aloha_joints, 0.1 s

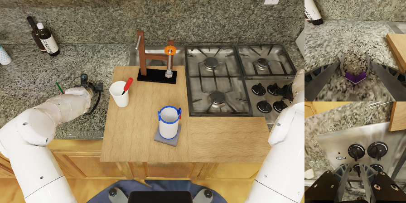R joints 30 -64 -113 -41 -34 -46 -36, 567 -562 81, 29 -20 -94, 17 97 -15, 24. L joints -25 -60 75 -73 -150 -4 8, 689 356 3, 77 8 -63, 11 -99 0, 84. Camera -3 -2 877, 57 4 -82, 3 -100 -3
[-0.440, -1.050, 1.314, -1.280, -2.619, -0.061, 0.148, 0.99, 0.521, -1.110, -1.979, -0.718, -0.601, -0.802, -0.626, 0.29]

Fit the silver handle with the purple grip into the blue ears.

[-0.408, -1.061, 1.304, -1.240, -2.625, -0.054, 0.138, 1.00, 0.521, -1.110, -1.979, -0.718, -0.601, -0.802, -0.626, 0.30]
